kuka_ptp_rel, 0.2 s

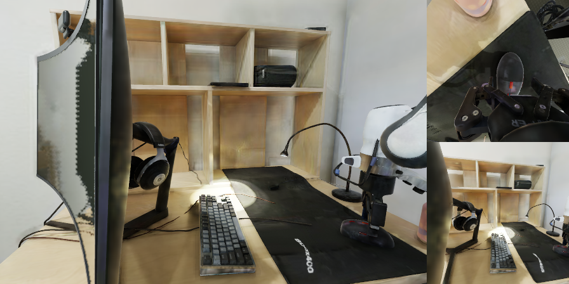R joints -65 26 42 -142 -44 157 -36, 437 -119 41, 0 1 -100, -77 64 0, 88. Camera 18 407 375, 97 -16 -16, -16 -99 0

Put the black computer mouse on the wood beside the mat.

PTP_REL {A1 1.00, A2 0.85, A3 -1.19, A4 0.43, A5 -1.14, A6 0.44, A7 0.87}
GRIP(87.7)
